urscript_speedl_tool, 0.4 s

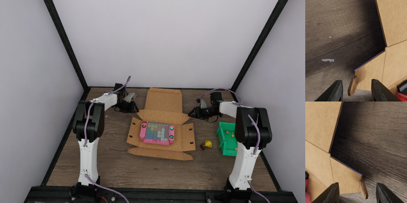R 262 759 583, -61 72 33, 79 57 23, 35. L -101 757 615, 55 79 25, 82 -46 -34, 28. Camera 804, 1 73 68, 100 -1 0

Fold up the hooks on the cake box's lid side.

speedl(in_tool([0.000, 0.000, 0.000, 0.00, 0.00, 0.00]), a=5) # right
rq_move(191) # right
speedl(in_tool([0.000, 0.000, 0.000, 0.00, 0.00, 0.00]), a=5) # left
rq_move(215) # left
